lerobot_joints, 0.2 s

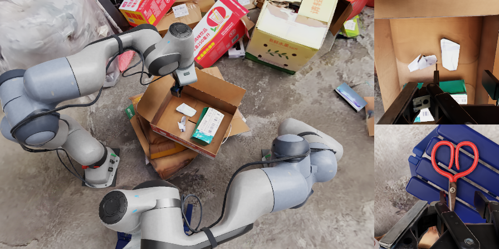R joints -33 -42 120 -60 42 80 80, -315 136 371, -11 -12 -99, -34 94 -7, 45. L joints -42 -14 -19 -120 -5 107 58, 224 43 358, 1 1 -100, 89 -45 0, 61. Camera -302 19 1228, 38 0 -92, 1 -100 0
{"right_j1.pos": -32.9, "right_j2.pos": -41.9, "right_j3.pos": 120.2, "right_j4.pos": -59.8, "right_j5.pos": 42.5, "right_j6.pos": 79.6, "right_j7.pos": 80.0, "right_grip.pos": 51, "left_j1.pos": -42.1, "left_j2.pos": -13.9, "left_j3.pos": -18.8, "left_j4.pos": -120.2, "left_j5.pos": -4.7, "left_j6.pos": 107.2, "left_j7.pos": 57.6, "left_grip.pos": 70}

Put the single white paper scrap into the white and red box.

{"right_j1.pos": -32.9, "right_j2.pos": -41.9, "right_j3.pos": 120.2, "right_j4.pos": -59.8, "right_j5.pos": 42.5, "right_j6.pos": 79.6, "right_j7.pos": 80.0, "right_grip.pos": 52, "left_j1.pos": -41.8, "left_j2.pos": -13.4, "left_j3.pos": -18.9, "left_j4.pos": -120.1, "left_j5.pos": -5.2, "left_j6.pos": 107.7, "left_j7.pos": 58.2, "left_grip.pos": 70}
